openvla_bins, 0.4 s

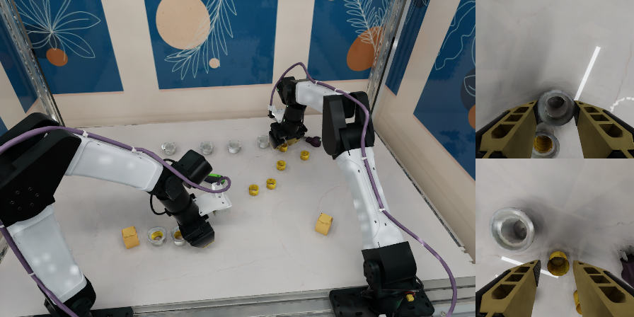R 153 -46 1080, -11 60 80, 91 -27 33, 44. L -88 184 799, 30 63 71, 43 58 -69, 48. Camera 676, 0 -77 -64

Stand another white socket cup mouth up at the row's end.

128 128 128 128 128 128 123 128 128 128 128 128 128 117
